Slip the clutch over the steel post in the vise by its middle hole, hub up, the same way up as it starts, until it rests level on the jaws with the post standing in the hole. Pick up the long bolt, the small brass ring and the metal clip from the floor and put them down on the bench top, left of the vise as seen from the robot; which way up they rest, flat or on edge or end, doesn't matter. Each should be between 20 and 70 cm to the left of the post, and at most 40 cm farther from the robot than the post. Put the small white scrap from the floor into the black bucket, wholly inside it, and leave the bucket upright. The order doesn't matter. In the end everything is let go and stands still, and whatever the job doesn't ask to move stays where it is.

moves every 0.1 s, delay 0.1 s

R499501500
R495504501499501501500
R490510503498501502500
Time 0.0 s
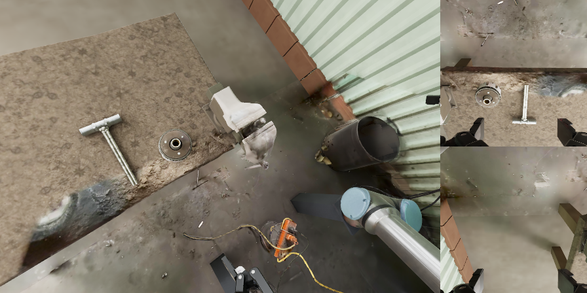C572 R665583309475588541414499449087 L507583212474589539415498447088

R482517504496502503500
R474525505494503505500
R465533505492504506500
R456540504491505507500
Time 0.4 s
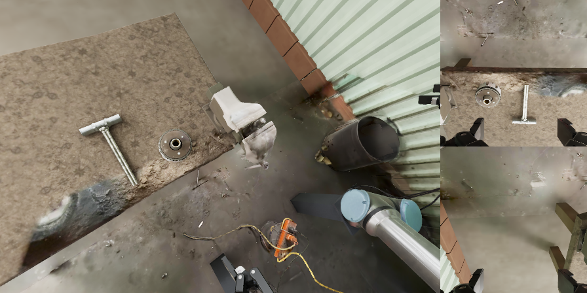C572 R661586310473588539413495450087 L507583212474589539415498447088

R447548501489506508500
R438555497487507508500
R430562490486508508500
R423568482484509507500
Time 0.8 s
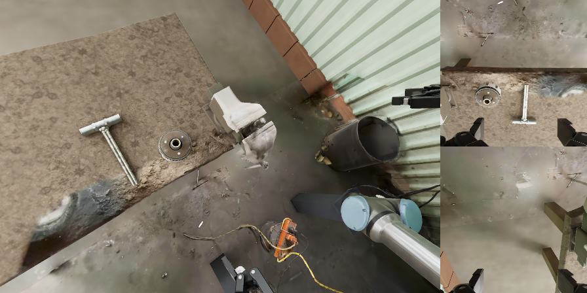C572 R647599311469590531411484456087 L507583212474589539415498447088

R418573472483509506500
R415578462483510505500
R413582450482510504500
R433564458486508503500
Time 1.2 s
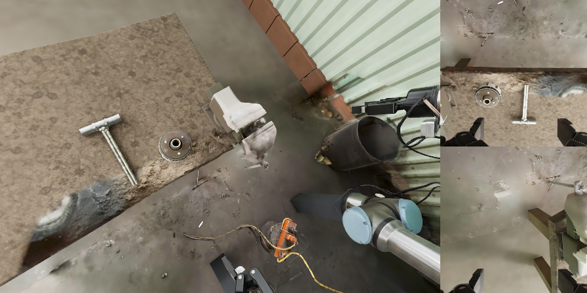C572 R630614305466591522410475465087 L507583212474589539415498447088

R435565448486509502500
R436568438486509501500
R435575425485510500500
R449560437488508499500
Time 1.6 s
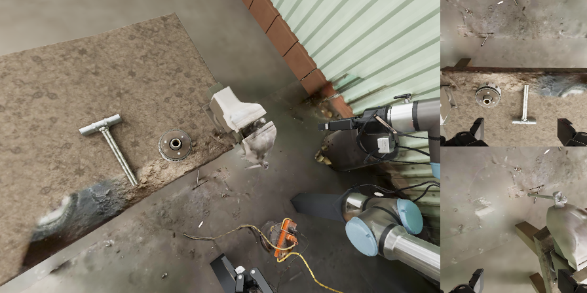C572 R611633291465593512408469477087 L507583212474589539415498447088

R452563427487509499500
R457565419487509498500
R459570406487510497500
R464573396486511496500
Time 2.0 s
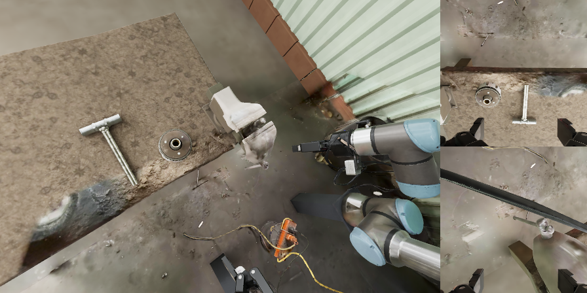C572 R601646276467594506406468486087 L507583212474589539415498447088

R475556417490508496500
R483555415490509495500
R490553415491508495500
R495554410491509494500
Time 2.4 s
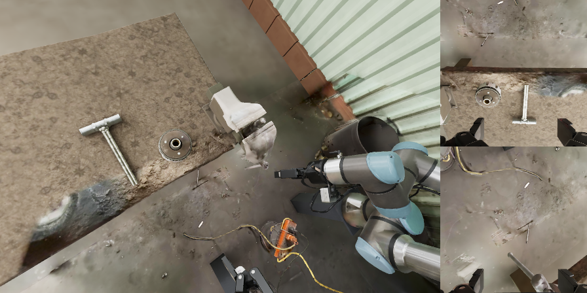C572 R594661254470595499405470496087 L507583212474589539415498447088

R501554408492509494500
R507551411493509494500
R511546418494508494500
R514540428495507495500
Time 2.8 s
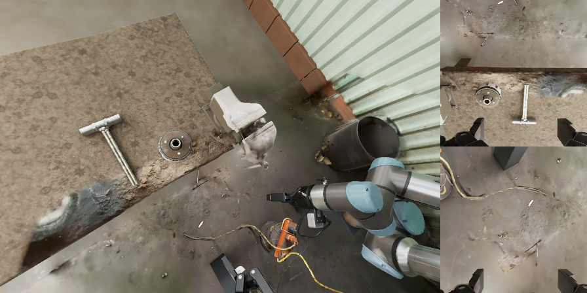C572 R593674232474596494403475505087 L507583212474589539415498447088

R515533439496506496500
R514526452497505496500
R511518466497504497500
R507511478498503498500
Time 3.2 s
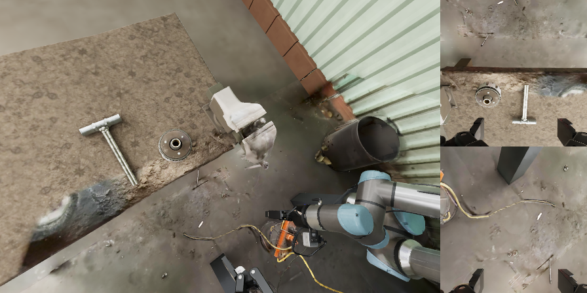C572 R597683216478597492403479512087 L507583212474589539415498447088

R504506488
R502503493
R501502497
R501501498
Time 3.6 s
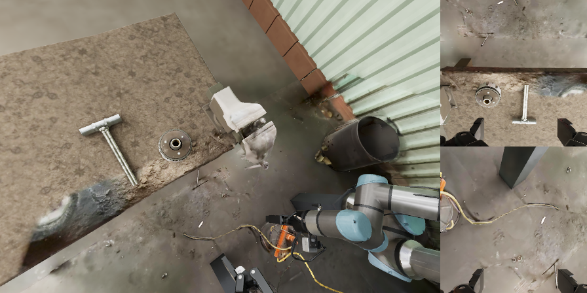C572 R598684213479597491403480513087 L507583212474589539415498447088

hold
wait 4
R497501501
R488504502500501499500
R475509504500503498500
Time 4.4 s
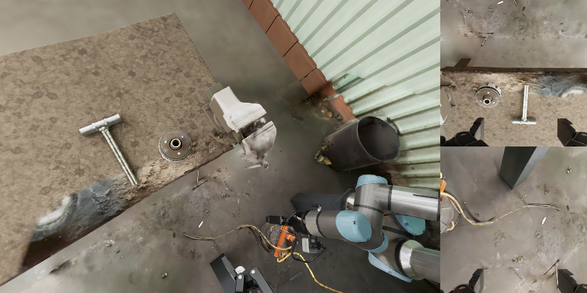C572 R598685213479597491403480514087 L507583212474589539415498447088

R459515505499506497500
R443525506499509495500
R429537504499512494500
R417552502499514493500
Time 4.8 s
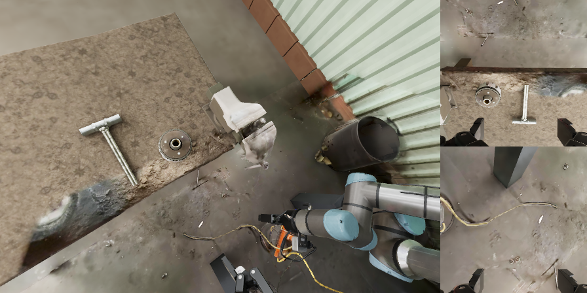C572 R590688214481598491403483518087 L507583212474589539415498447088

R409568497500516492500
R405585491500518491500
R427571491500514493500
R429584485501515493500
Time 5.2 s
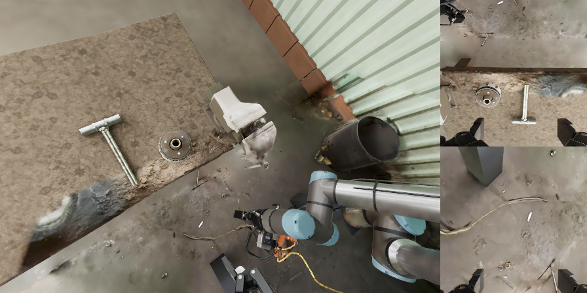C572 R569702214487599492405489530087 L507583212474589539415498447088

R434596479501515493500
R435614472502516493500
R450594476502513494500
R456603472502514494500
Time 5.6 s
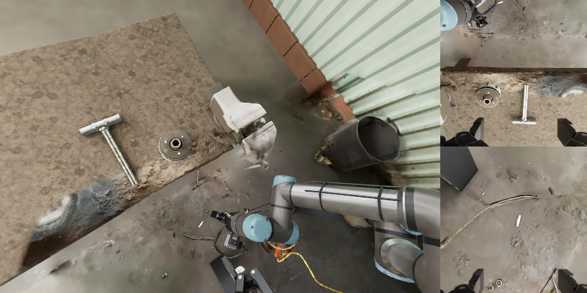C572 R553724209492600494409495542087 L507583212474589539415498447088

R464608470502514494500
R470616467503514494500
R477618465503514495500
R485610467503512495500
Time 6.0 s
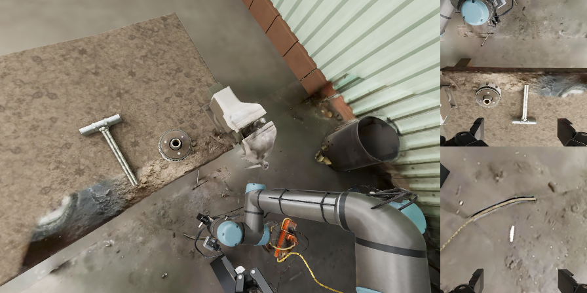C572 R542753201497600497415499553087 L507583212474589539415498447088

R491593472503510496500
R496570479502508497500
R498546486502505499500
R500527492501503499500
